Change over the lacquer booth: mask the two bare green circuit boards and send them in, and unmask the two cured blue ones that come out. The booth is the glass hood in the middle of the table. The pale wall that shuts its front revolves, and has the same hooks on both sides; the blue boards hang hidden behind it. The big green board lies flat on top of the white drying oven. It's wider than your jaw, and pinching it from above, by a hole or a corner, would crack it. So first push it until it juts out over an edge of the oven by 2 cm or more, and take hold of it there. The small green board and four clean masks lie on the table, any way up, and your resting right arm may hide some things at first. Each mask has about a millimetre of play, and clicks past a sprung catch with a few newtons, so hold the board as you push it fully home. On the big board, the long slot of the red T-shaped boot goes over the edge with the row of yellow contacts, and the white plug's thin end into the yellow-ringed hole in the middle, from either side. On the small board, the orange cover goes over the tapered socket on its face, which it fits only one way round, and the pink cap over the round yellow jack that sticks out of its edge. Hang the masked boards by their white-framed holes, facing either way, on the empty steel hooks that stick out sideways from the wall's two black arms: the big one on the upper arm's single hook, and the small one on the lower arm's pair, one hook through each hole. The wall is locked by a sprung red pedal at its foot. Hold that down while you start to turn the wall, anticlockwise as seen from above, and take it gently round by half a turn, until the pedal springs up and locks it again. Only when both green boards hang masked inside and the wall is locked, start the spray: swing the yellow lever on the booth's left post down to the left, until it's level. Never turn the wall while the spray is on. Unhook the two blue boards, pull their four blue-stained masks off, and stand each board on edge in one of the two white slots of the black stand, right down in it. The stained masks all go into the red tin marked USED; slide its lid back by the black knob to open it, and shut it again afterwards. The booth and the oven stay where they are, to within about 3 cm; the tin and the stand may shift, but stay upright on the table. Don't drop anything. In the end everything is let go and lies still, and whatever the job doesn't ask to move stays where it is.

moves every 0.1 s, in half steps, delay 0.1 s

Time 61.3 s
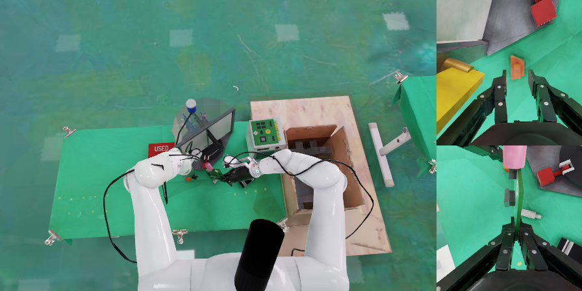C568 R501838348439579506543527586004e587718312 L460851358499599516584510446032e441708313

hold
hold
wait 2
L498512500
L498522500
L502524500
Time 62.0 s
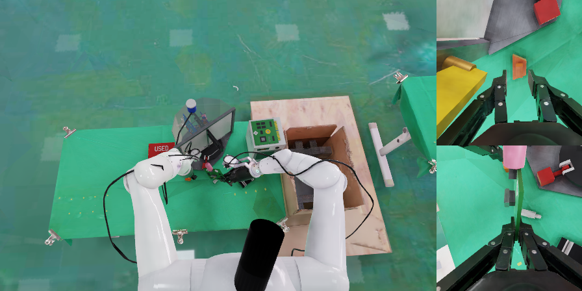C568 R501838348439579506543527586004e587718312 L458853358498599516584510447032e441709312

L506520501
L507516503
L506514501
L505512503e495524493
L504512501e493526493
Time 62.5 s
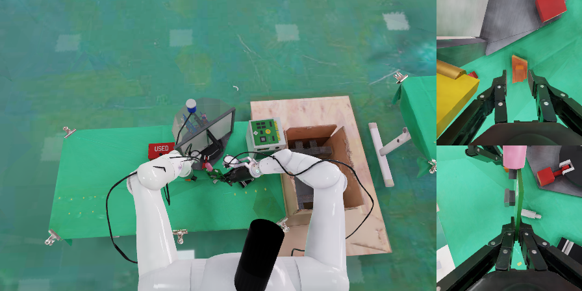C568 R501838348439579506543527586004e587718312 L459857358499599516584510447032e442714312

L498512500
L498512502
L501512504
L506512501
L506508499500500500467
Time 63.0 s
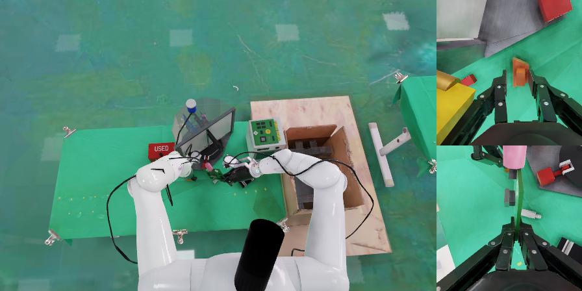C568 R501838348439579506543527586004e587718312 L458860358498599516584510447032e441718311

L504502501500500500467
L502500502500500500479e493510495
L502500500500500500489e493510495
L500500500500500500489
L502500500500500500489
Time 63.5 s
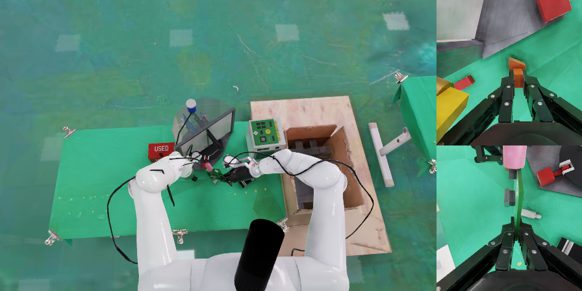C568 R501838348439579506543527586004e587718312 L459861358498599516584510447012e441719310

L503498504
hold
hold
hold
hold
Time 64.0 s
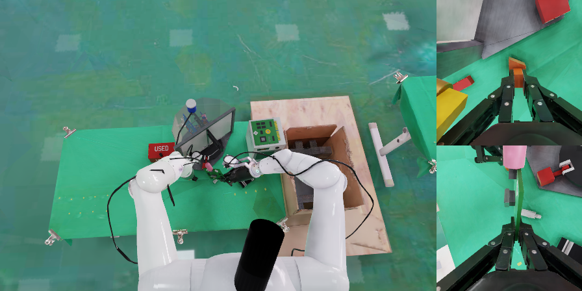C568 R501838348439579506543527586004e587718312 L459861358498599516584510447012e440718311

hold
L499470496
L498440492
L497452496511514502490
L496480493519526502490
L501504494522532496490e435502472
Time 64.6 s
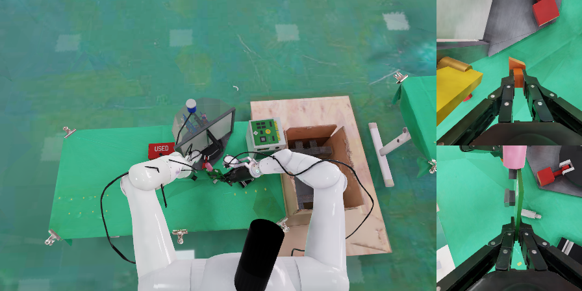C568 R501838348439579506543527586004e587718312 L459853356499597523580514442012e433712309

L502510510524530487490e414530456
L498512509523526483490
L504508507521526482490
L507502505523524481490
L506498501525524483490
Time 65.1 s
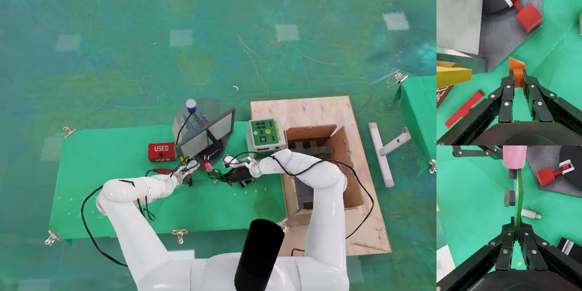C568 R501838348439579506543527586004e587718312 L461854360521589541566518427012e415719295

L508494490526522485490
L509490486528520486490
L515484481531520490490
L515482475531518494490
L522476469532516496490
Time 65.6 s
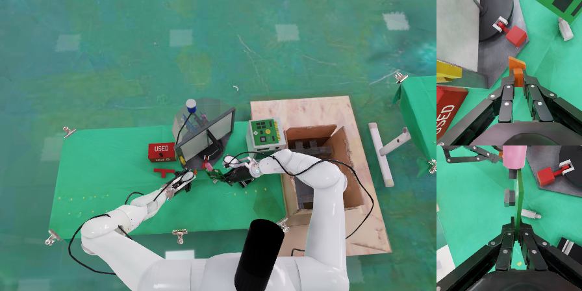C568 R501838348439579506543527586004e587718312 L465850357539573557554533422012e403737267

L526474464532514496490
L530470464534512497490
L533470461534510497490
L537468458534510497490
L537466460535508499490
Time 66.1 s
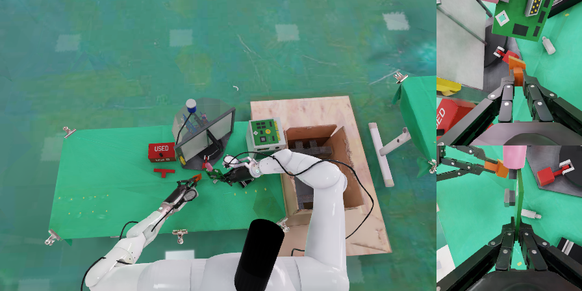C568 R501838348439579506543527586004e587718312 L472842348547551572544557431012e408754237

L542464463534506497490
L544464465532506498490
L539468472528504498490
L535472481524504499490
L530476488518502498490
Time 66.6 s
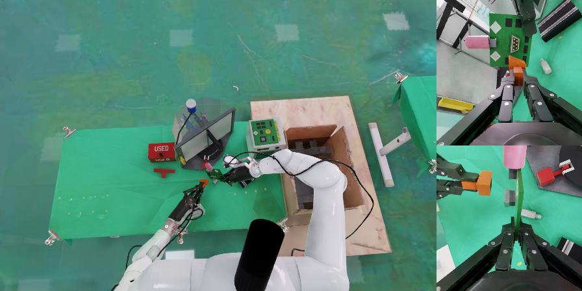C568 R501838348439579506543527586004e587718312 L481834341551531581539575447012e423763222

L526480489516502499490
L523484491514502499490
L519486494510502500490
L517484503510502498490
L515490503508502498490
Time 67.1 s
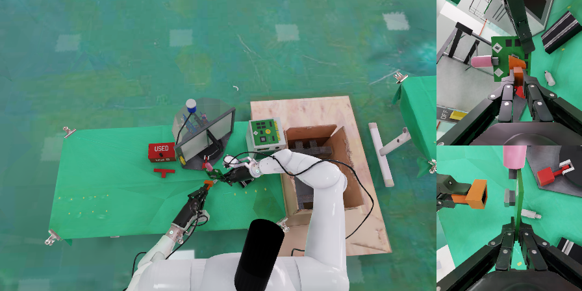C568 R501838348439579506543527586004e587718312 L486831338552522582538580455012e430767221

L514494507
L513494512
L511498514
L511500514
L508500509
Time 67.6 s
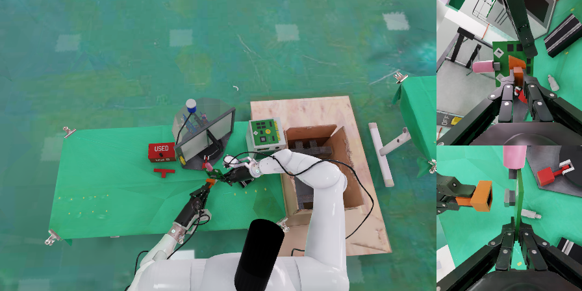C568 R501838348439579506543527586004e587718312 L488830341552520583538581456012e431768223

L504500501
L506498499
L506498501
L506498501
L504498499
L502496500
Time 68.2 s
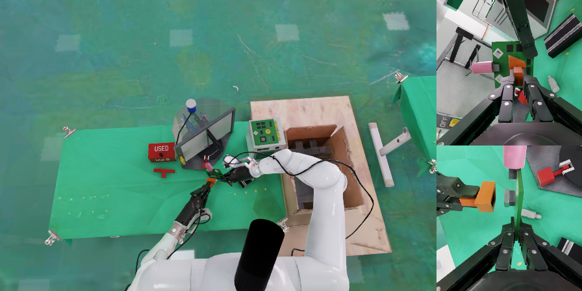C568 R501838348439579506543527586004e587718312 L488831341553520583538581456012e432769223

hold
hold
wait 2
L501506506498494502490
L503512514496490503490
L505510513496492501490
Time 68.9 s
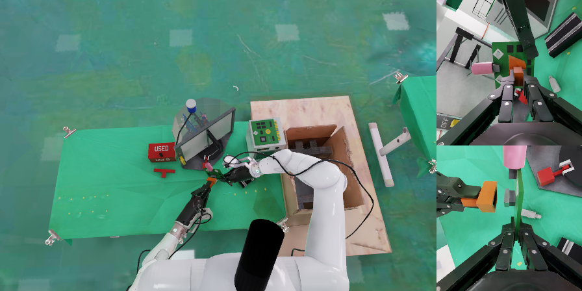C568 R501838348439579506543527586004e587718312 L489832342550521584539581456012e433769223

L500506512
L500504510
L502502512
L504502511
L506504511
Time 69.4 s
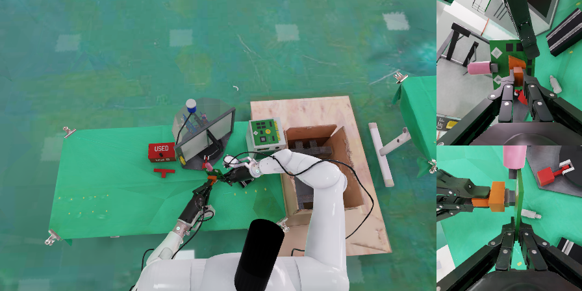C568 R501838348439579506543527586004e587718312 L490832345548522585539581456012e435770223

L507504513
L507504513
L507506513
L507504513
L504502507e494500511
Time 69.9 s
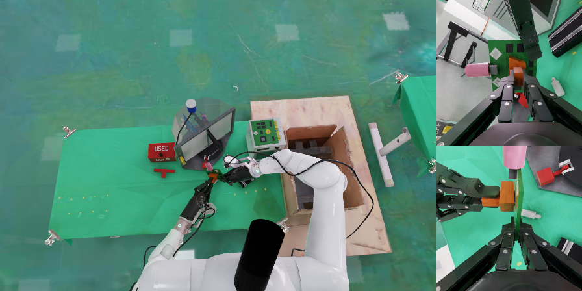C568 R501838348439579506543527586004e587718312 L491833348548522585539581456012e436771225

Le493498507
R497498496
R497498496
R497500496
R497500496
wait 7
L500502500500500500514
L500502500500500500512
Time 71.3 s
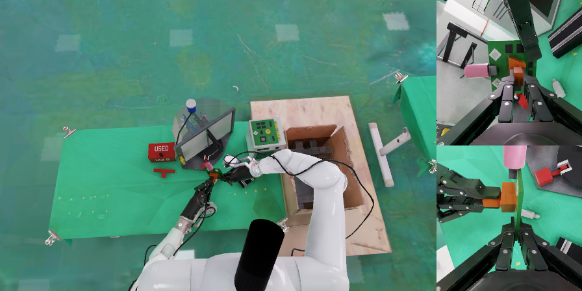C568 R501838348439579506543526586004e587718312 L491834348548522585539581456013e435771226

L502500500500500500509
L504496499
L504494499
L502496500
L502496500
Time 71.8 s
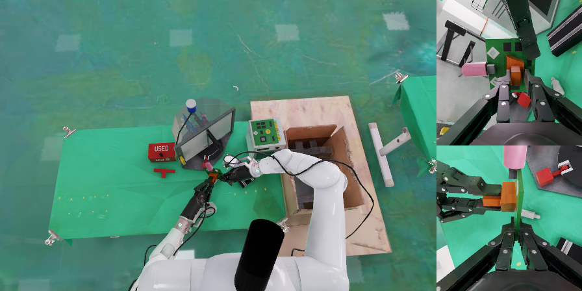C568 R501838348439579506543527586004e587718312 L491834348548523585539581456022e435770226

hold
hold
L493492483
L483488467
R503500505 L473494456
R507500515 L471498455
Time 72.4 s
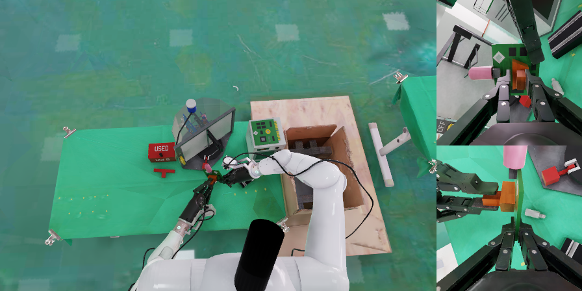C568 R500838346439579504542528587004e587719312 L489831343549521585540581457022e433769223

R488498531513514504497 L456506486493492493500
R468494543522524510497 L440514518487486484500
R461492540523526514497 L431514532486482480500
R467494541523526514497 L433514534486482480500
R469494539521526514497 L437514531484482481500
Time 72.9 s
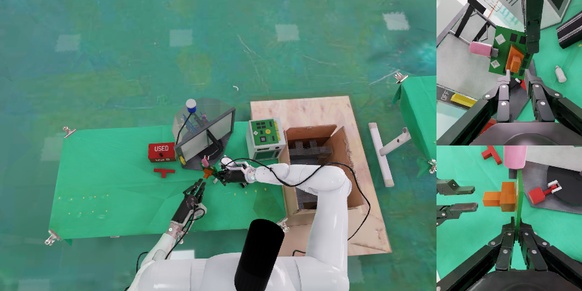C568 R492837355435571528554518582004e592725308 L477832346542523588556570455022e430767222

R469494537522526516497 L435514533484482481500
R474494534519524515497 L439514530486484480505
R479496527517522513497 L439514530486482482505
R483494526517520513497 L437516531484482483500
R483494518514518511497 L437512531484482481500
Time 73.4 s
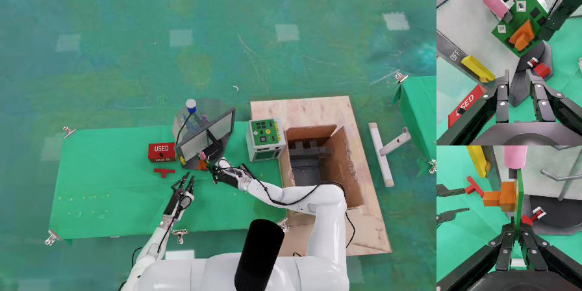C568 R485835363435556552568512572004e594744297 L462834355532527591575552458026e427766225

R488494513512516510497 L435510531484480481500
R489490514512514510497 L439512530484480481500
R493494514510512508497 L438512535484480483500
R494494511507510507497 L436510535484478483500
R496492511507510507497 L440510536484476481500
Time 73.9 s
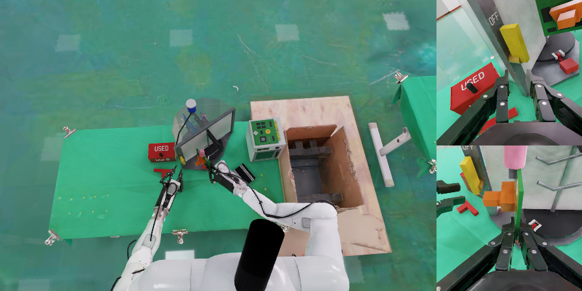C568 R483833366438545564575511565004e591759285 L446835364521534592589531468026e423765229

R496492513509512506497 L438510537484476481500
R498494513509512506497 L442508538486476482500
R498494511508510509497 L442508536487474484500
R500496508505506505497 L453508530487476484500
L462508524489480486500
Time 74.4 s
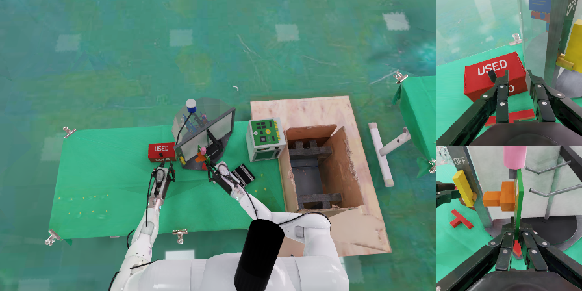C568 R483832369442538572580511559004e587766278 L433836374508543590598513486026e422765233

R498496502 L467510519492484489500
R501496504 L473508516492486491500
R500496502 L478506512493488493500
L480506510495490495500
L483508507495490495500
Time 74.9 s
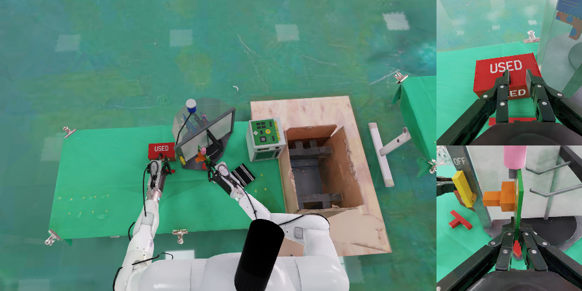C568 R483831369442537572580511559004e586766277 L427836379501547588600505497026e425767237

L483508505495490495500
L487506507497492496500
L485508505497494496500
L485510505495494497500
L482510503495492497500
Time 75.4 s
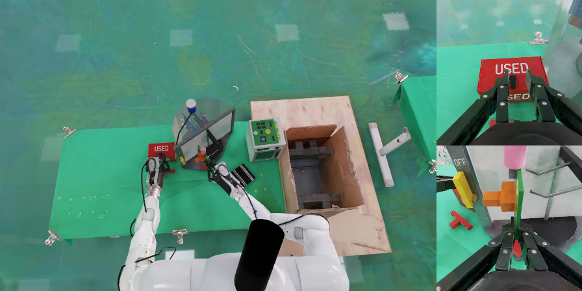C568 R483831369442537572580511559004e586766277 L424837381497549587600501503026e427768239

L490506502497494496500
L496506499
L495506497
L495506495
L495506495
L495506495
L497506496
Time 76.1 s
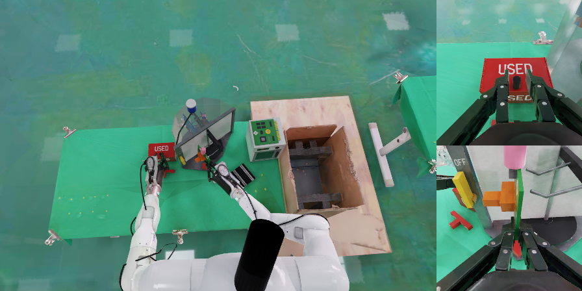C568 R483831369442537572580511559004e586766277 L423837382496550587600499505026e428769240

L499504496
L499504496
hold
hold
hold
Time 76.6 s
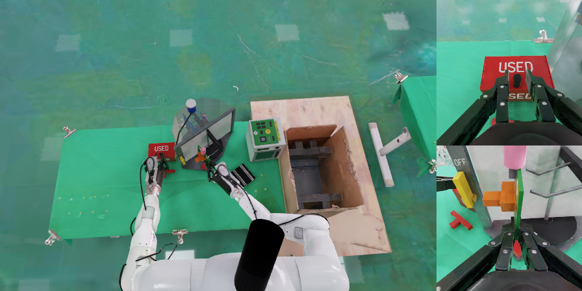C568 R483831369442537572580511559004e586766277 L423838381495550586600499506026e428769240

R507504505 L499510504
R513508512 L500520508
R517510513 L504518511
R516508509 L506512511
R514508507 L504510509
R514510509 L504512509
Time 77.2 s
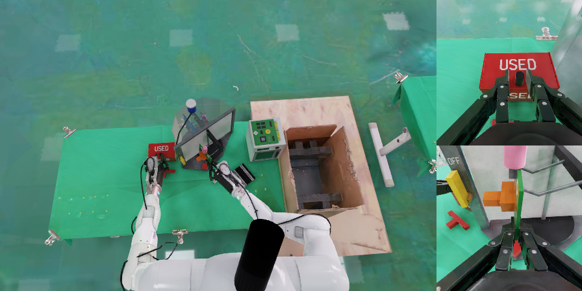C568 R485833371441537572580511559004e587766277 L422842383495551586600500506026e429769243

R516510509 L504510509
R514508507 L504508509
R514508507 L504508509
R514508507 L504508511
R514510509 L505504507500502502473
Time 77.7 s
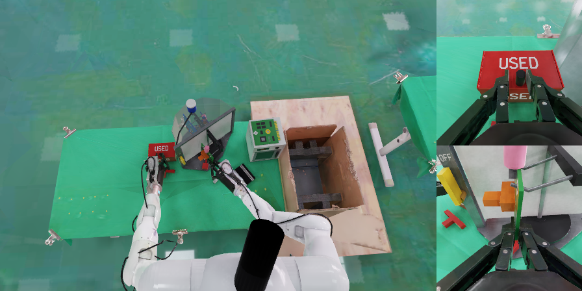C568 R487834373441537572580511559004e587766277 L422845385495551586600500506026e429769246

R514510509 L505500505500502502473
R509506506 L503500504500500500484
R502502502 L500500502500500500487
L502498502500500500487
L500498502500500500487
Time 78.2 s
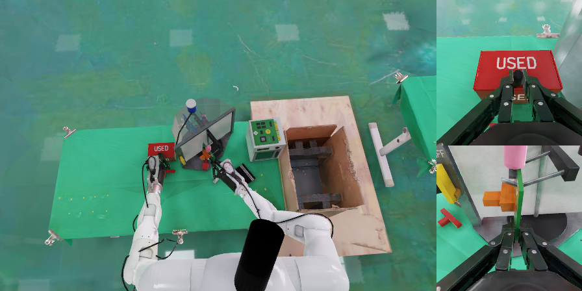C568 R488835374442537572580511559004e587766277 L423845385495551586600500506014e430769247

hold
hold
R502502500500500500525 L500500512
R502502500500500500525 L500502522
R502502500500500500520 L498502533
R502502500500500500506 L498502541
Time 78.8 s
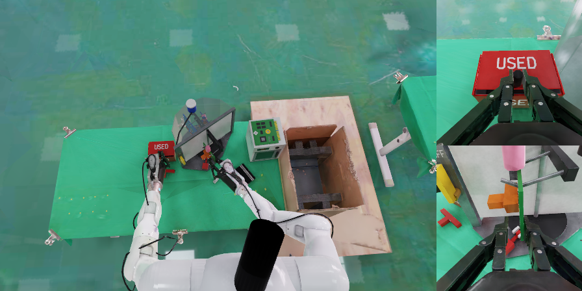C568 R488835374442537572580511559027e588766277 L422845389495550586600500505014e430769251

R515492483 L500502539
R528484466 L498502533
R541484459 L499502527
R545484460 L498502523
R558482482505506497500 L500502518
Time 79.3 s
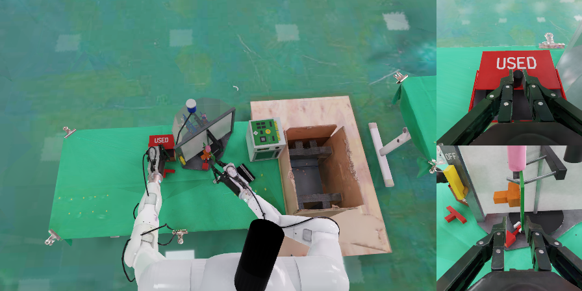C568 R494831366441536572580511559027e595765273 L422845398495550586600500505014e430766261

R569482507515510491500 L499502515
R563480522516510489511 L498502513
R550478525515508491511 L498502513
R545474534513510493511 L498502513
R545474540513510491506 L498502513
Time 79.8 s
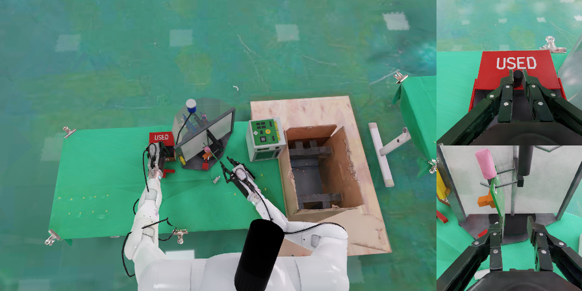C568 R506826370449532580584498554037e600765269 L422845402495550586600500505014e430765265

R540470545513512491507 L498502511
R534468546513512491505 L498502511
R526466548509510494506 L499502506
R524466550507508495505
R525464554505510497507
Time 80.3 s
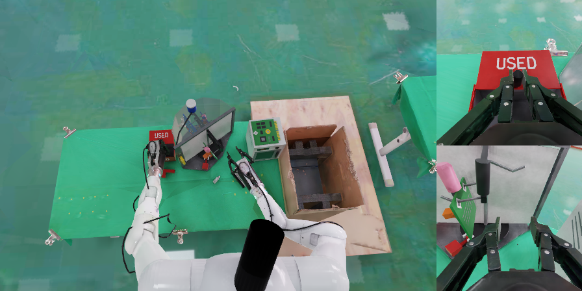C568 R517819383460527587588485545047e599764271 L422845404495550586600500505014e430763269

R521466555504510497505
R517470556500508500506
R518472558498508500500
R518474558496510501506
R516476558494510501505
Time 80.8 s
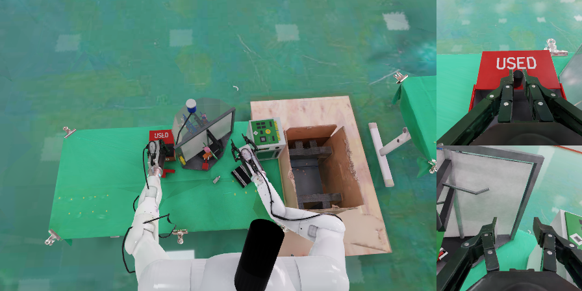C568 R522813397468529590591482538055e597761279 L422845404495550586600500505014e430763269

R518476560492510502507
R520476559490512502505
R523478557486512501506
R525478552484512501505
R538476550478514502500
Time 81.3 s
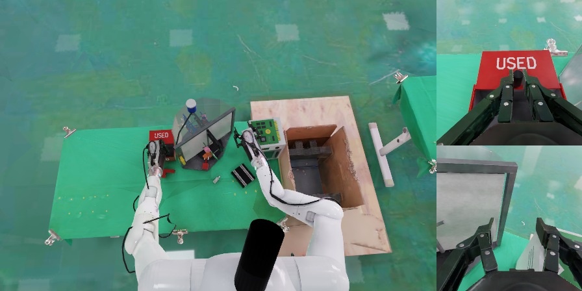C568 R529808411477539589594486530064e595750292 L422845404495550586600500505014e430763269

R547482544472516503500
R558480533470516504500
R566484524470516502500
R560486515474514501500
R553486510478512502500
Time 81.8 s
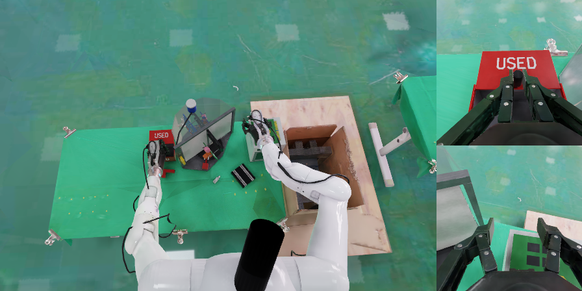C568 R542806417487562578598494521065e595730305 L422845404495550586600500505014e430763269

R542490506482510503500
R538490505484510503500
R529492502488508502500
R521492504490506502500
R518496500492504502500
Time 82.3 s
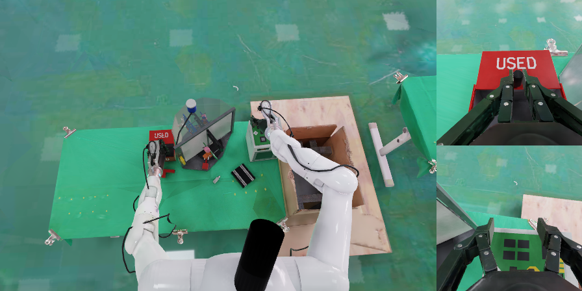C568 R550805418491572569599498515065e595719309 L422845404495550586600500505014e430763269

R517494503494504501500
R511498502
R511498502496504501500
R510498500494502501500
R516494501494504501500
